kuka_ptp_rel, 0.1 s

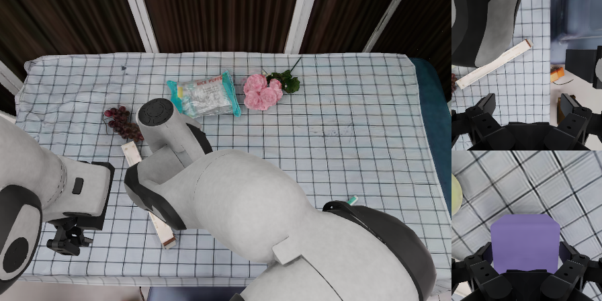R joints 33 38 4 -104 -4 141 25, 522 136 44, -1 0 -100, -51 -86 0, 84. L joints -1 -40 -1 -153 0 113 44, 335 238 321, 0 1 -100, -100 2 0, 85. Camera 226 -17 881, 40 3 -92, 4 -100 -2

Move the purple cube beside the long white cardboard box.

R: PTP_REL {A1 -0.01, A2 -0.33, A3 0.02, A4 -0.17, A5 0.02, A6 -0.16, A7 -0.01}
R: GRIP(84.5)
